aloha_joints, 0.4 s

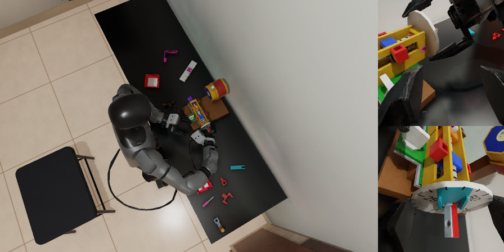R joints -50 -59 66 18 11 -39 14, 309 -61 101, 35 86 -38, 70 3 71, 76. L joints -17 45 -55 -43 -34 22 31, 219 -32 107, 70 -67 -25, -69 -72 0, 60. Camera 87 -322 1257, 12 25 -96, 90 -44 0
[-0.291, 0.787, -0.966, -0.750, -0.598, 0.385, 0.533, 0.75, -0.872, -1.032, 1.144, 0.309, 0.199, -0.681, 0.249, 0.95]

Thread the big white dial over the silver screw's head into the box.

[-0.291, 0.787, -0.966, -0.750, -0.598, 0.385, 0.533, 0.75, -0.876, -1.029, 1.146, 0.276, 0.204, -0.646, 0.249, 0.44]
